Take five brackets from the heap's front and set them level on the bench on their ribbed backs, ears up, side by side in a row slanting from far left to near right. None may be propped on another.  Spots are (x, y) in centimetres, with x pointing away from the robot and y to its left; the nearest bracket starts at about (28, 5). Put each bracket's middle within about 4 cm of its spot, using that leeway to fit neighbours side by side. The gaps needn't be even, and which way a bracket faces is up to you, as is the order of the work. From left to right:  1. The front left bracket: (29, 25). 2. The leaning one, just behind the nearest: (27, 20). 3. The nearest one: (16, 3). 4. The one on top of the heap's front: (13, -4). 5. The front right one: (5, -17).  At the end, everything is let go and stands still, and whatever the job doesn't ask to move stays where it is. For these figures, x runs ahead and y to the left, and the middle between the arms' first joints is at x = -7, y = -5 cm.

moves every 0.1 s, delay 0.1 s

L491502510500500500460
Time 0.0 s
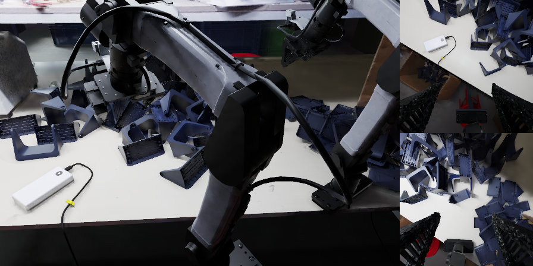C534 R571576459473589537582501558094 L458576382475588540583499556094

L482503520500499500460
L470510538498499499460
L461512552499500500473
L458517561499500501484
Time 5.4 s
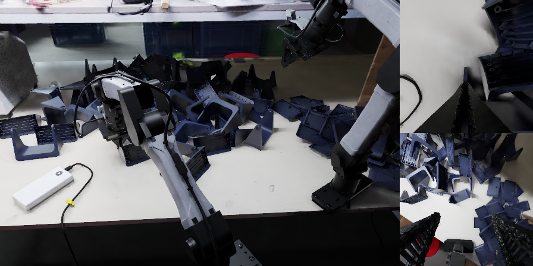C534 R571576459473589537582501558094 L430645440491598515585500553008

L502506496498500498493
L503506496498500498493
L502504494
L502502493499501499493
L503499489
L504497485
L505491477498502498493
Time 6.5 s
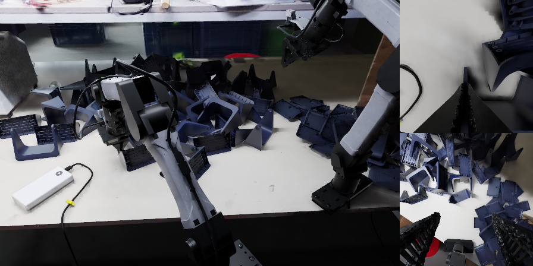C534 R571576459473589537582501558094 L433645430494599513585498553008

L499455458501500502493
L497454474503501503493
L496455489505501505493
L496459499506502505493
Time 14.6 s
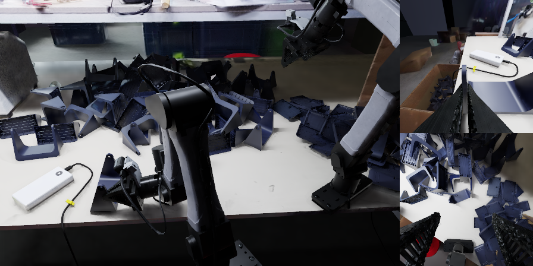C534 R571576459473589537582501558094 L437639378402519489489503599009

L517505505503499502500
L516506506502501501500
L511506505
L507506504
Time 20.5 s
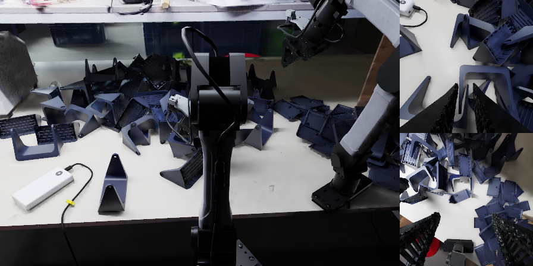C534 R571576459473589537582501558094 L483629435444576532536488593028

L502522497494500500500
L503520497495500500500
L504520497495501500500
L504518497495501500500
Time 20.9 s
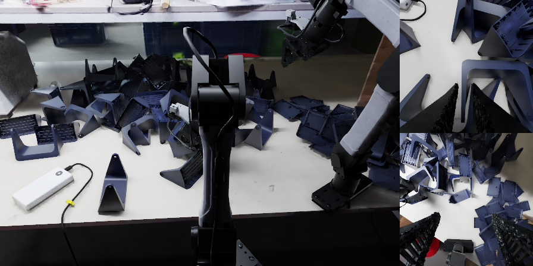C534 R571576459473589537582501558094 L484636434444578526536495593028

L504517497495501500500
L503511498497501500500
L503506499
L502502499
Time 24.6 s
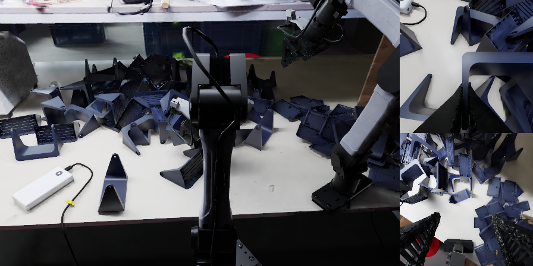C534 R571576459473589537582501558094 L483627433444577532539491592009

L477452486469532514492
L479447491461542516492
L482449493455549516492
L483457489450553515492
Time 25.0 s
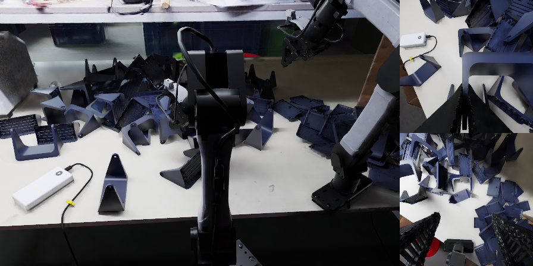C534 R571576459473589537582501558094 L476612430442577526564524573009

L483469485446556513492
L483479484443557511492
L482491485442557509492
L483501487441557507492
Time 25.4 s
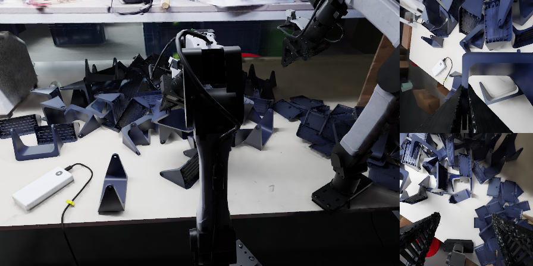C534 R571576459473589537582501558094 L471600427442579520581553524009

L482511486442557503492
L481517487444556501492
L478530486448553497492
L476542486451549494492
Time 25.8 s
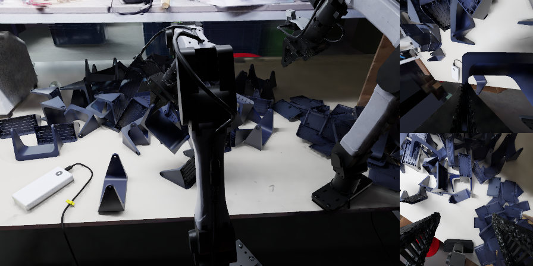C534 R571576459473589537582501558094 L464601423444583506572552455009

L477561484456540490492
L478580481460532488492
L484589482468522488492
L489588486477515489492
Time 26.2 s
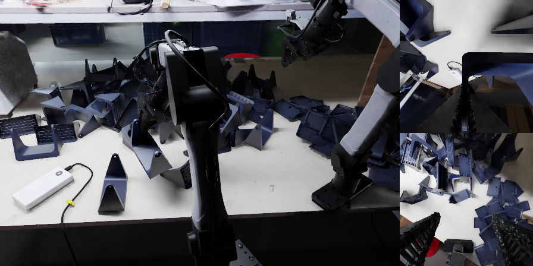C534 R571576459473589537582501558094 L456616415450586488553519417009

L495570493486510491492
L498555499493507493492
L499539503496504495492
L500531502497503496492
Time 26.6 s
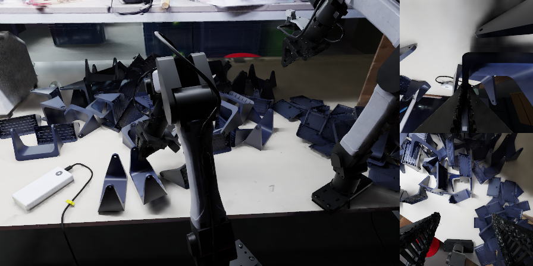C534 R571576459473589537582501558094 L454635411454586479546503411009

L501525502497502496492
L501521499496502496492
L501519499496502496492
L502518498495502496492
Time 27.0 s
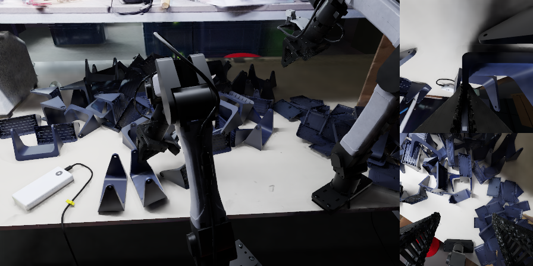C534 R571576459473589537582501558094 L454637412453586481546505411009

L502518497495502495492
L502518497495502495492
L502515498496502496492
L501509498498501498492
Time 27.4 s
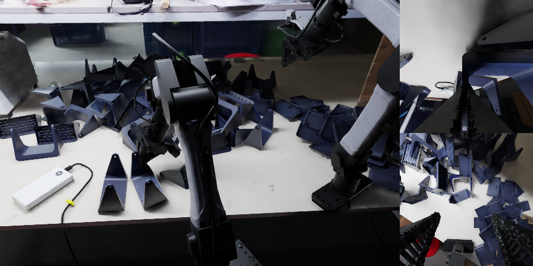C534 R571576459473589537582501558094 L454640411455587479545501411009

L501503499
hold
hold
R488502505499500501460 L500500500500500500538
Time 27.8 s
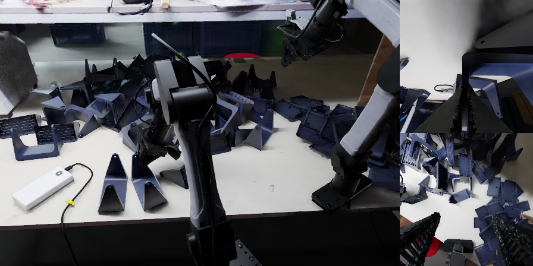C534 R571576459473589537582501558094 L454641411456587478544500410009

R477504511498500501460 L500500500500500500538
R454509515495498501460 L508489496497498499526
R437512520495496501473 L515478492494497498500
R427515516496496500483 L522462499496498498500
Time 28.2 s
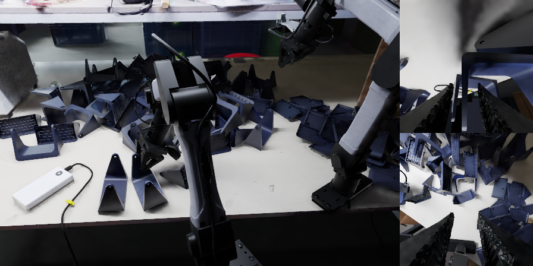C534 R559580461471591529578505563032 L455641410457587476545498411046

R425517512496496500500 L527448509499498499500
R426519505497497499500 L528442514506496499500
R426520501498498499500 L525441511511493498500
R427524493498498499500 L506448487516480494500
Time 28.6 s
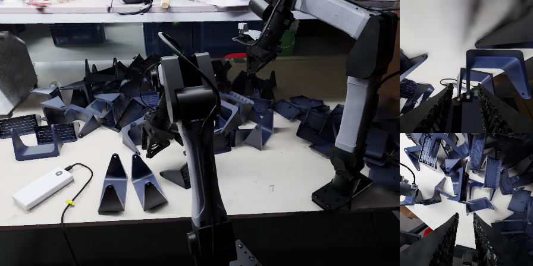C534 R534588461470594519571508570028 L461629416458588480545501411046

R428526488498498498500 L489449469521469491500
R431528482499499498500 L474451452526458488482
R433529478499499498500 L466458440528450487482
R437532472500499497500 L473467436528448485491
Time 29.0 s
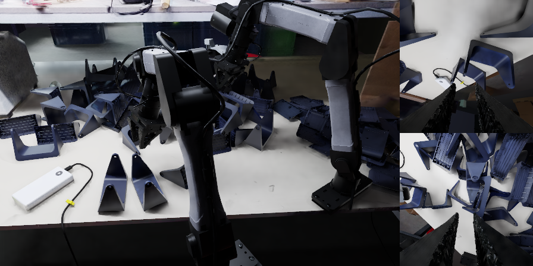C534 R512598452472595512566510575028 L451617404471595488575514435029

R438533469500499497500 L481472441530448485500
R442535464500499497500 L488471448532449487500
R444537461501499497500 L490468452534449489500
R449538456501499497500 L492466454535450493500
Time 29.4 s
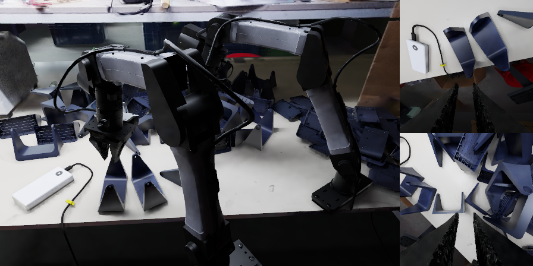C534 R493609439475597508561509579028 L442611380488599501599512489028

R452539454501498497500 L493465456535451496500
R457540451502498497500 L496469463530459499500
R461541450502498497500 L497471471525466502500
R470537456502498497500 L499478490518480503500
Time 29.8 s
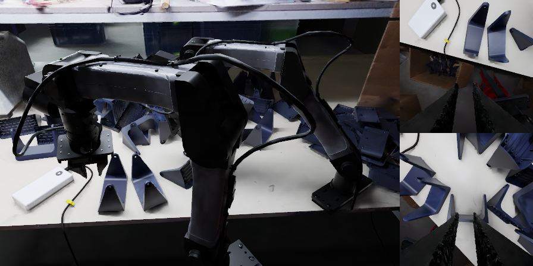C534 R479622420478598505555508583028 L440605361487597520592505538028

R476532463502498497500 L499483503513490503500
R485520481503501498500 L499486510509496504500
R492510495503503499500 L498487510507497504500
R497505504503503500500 L498488508506498505500
